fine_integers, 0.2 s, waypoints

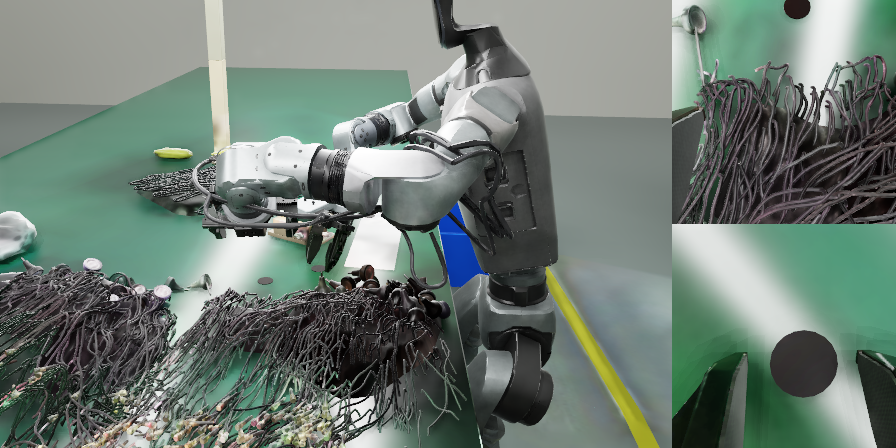R 249 -24 14, 25 33 -91, 81 -59 1, 39. L 287 185 152, 16 -70 -69, -97 -23 1, 82. Camera 32 901 468, 19 -91 -37, -98 -20 0
24932,-2445,1401,-25829,-13169,-5654,3922,28715,18514,15156,19777,-15502,8298,8180

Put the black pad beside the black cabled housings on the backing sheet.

24743,-2641,991,-25894,-13168,-5511,4048,28700,18504,15127,19774,-15495,8289,8180
